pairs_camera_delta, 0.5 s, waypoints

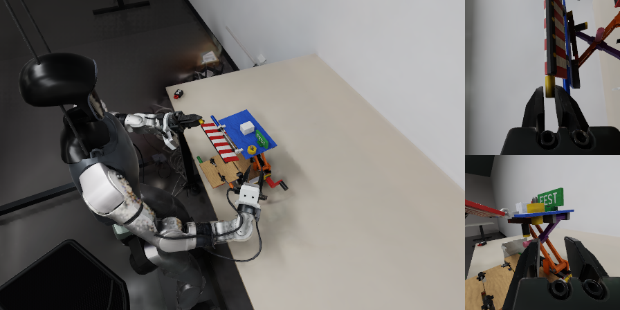R 64 44 810, 23 -90 37, 97 21 -11, 27. L -100 -106 867, 93 -6 -36, 36 43 83, 10. Camera 792, 0 -64 -77

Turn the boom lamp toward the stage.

R: position x=-23 y=-18 z=+25 rotation rx=-1.0 ry=-2.0 rz=-7.8 grip=+1 | L: position x=+0 y=+0 z=+0 rotation rx=+0.0 ry=-0.1 rz=+0.0 grip=-10
